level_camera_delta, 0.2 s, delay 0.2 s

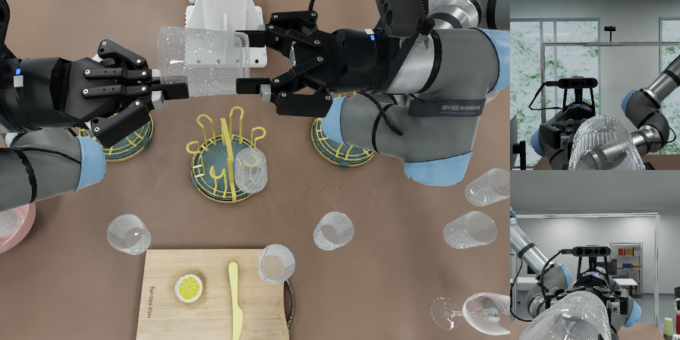R -68 302 233, 99 0 12, 12 0 -99, 8. L 2 298 272, -100 1 -5, -5 0 100, 67. Camera 815, 6 91 41, 100 -7 0

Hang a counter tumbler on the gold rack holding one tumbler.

R503496501500500500536 L509496500500499500459
